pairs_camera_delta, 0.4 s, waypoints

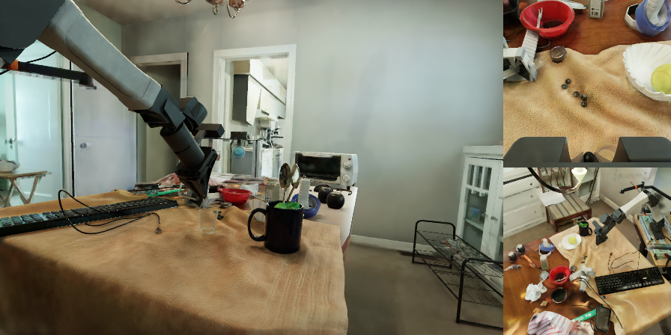R -132 71 657, 31 65 69, 87 10 -48, 11. Camera 235, 5 -99 -9

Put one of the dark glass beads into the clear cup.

position x=+15 y=-17 z=-23 rotation rx=+0.7 ry=+2.2 rz=-1.5 grip=-11
